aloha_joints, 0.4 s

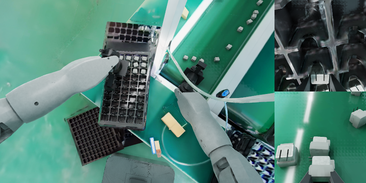R joints -44 -16 73 41 -78 14 -43, 798 -190 -17, 83 -36 -43, -40 -92 0, 17. L joints 68 44 -92 -82 -51 -44 50, 658 211 120, 18 -2 -98, 7 100 -1, 23. Camera 404 68 918, 20 5 -98, 19 -98 -1
[1.190, 0.768, -1.603, -1.430, -0.881, -0.762, 0.873, 0.26, -0.763, -0.274, 1.273, 0.708, -1.353, 0.241, -0.752, 0.19]

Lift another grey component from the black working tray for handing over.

[1.182, 0.767, -1.607, -1.426, -0.900, -0.762, 0.856, 0.20, -0.762, -0.270, 1.271, 0.702, -1.359, 0.237, -0.751, 0.11]
